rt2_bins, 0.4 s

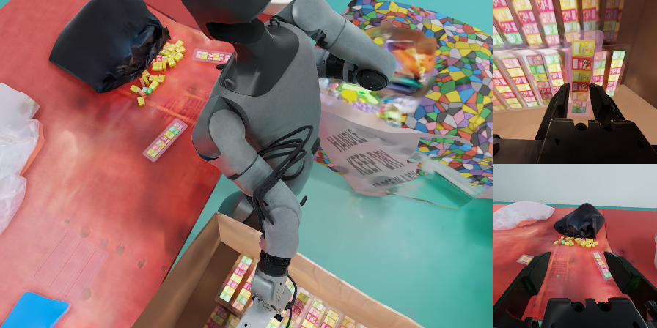R 163 -137 190, 93 17 -31, 17 -98 -3, 82. L -205 282 -14, 11 1 -99, 99 -7 11, 28. Camera -244 418 1047, 23 -35 -91, -84 -54 0

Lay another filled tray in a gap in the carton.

0 128 128 128 128 128 128 0 123 122 115 130 138 132 206
